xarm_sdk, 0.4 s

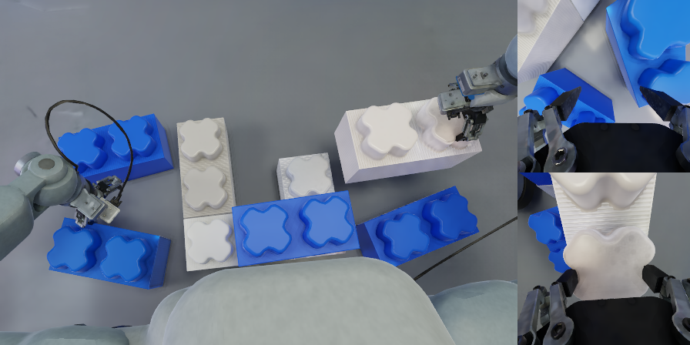R 393 -462 402, 0 1 -100, 100 5 0, 91. L 301 405 241, 0 1 -100, -76 65 1, 101. Camera 109 18 1205, 25 -2 -97, -9 -100 0
right.set_servo_cartesian([393.4, -461.6, 402.2, -179.8, -0.4, 93.1])
right.set_gripper_position(765)
left.set_servo_cartesian([300.7, 404.7, 241.3, 179.7, 0.5, -130.4])
left.set_gripper_position(845)

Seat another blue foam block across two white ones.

right.set_servo_cartesian([495.7, -391.9, 404.9, -180.0, 0.0, 86.8])
right.set_gripper_position(509)
left.set_servo_cartesian([232.8, 492.6, 230.3, 179.9, 0.1, -113.0])
left.set_gripper_position(850)
